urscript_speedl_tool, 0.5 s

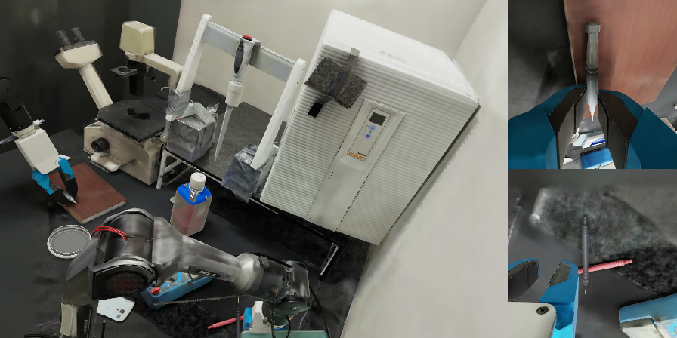R 227 742 463, 13 94 33, -99 14 -3, 27. L -315 768 773, 46 89 -3, 57 -27 77, 11. Camera 806, 16 56 81, 96 -28 0

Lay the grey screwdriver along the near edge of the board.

speedl(in_tool([0.000, -0.002, 0.000, 0.01, -0.01, 0.01]), a=5) # right
rq_move(212) # right
speedl(in_tool([0.000, 0.001, 0.000, 0.00, 0.00, -0.01]), a=5) # left
rq_move(213) # left
